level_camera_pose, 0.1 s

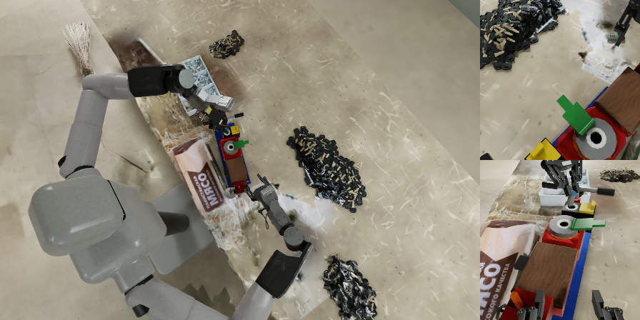R 59 891 141, -47 41 78, 86 2 50, 51. L -49 882 353, 52 80 -30, -46 -3 -89, 15. Camera 1046, 1 97 24, 100 -1 0
R515723285453541578586502550051 L488720338552580470454497411015

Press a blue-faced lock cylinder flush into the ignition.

R515723285453541578586502550052 L489720338548583471454496411000
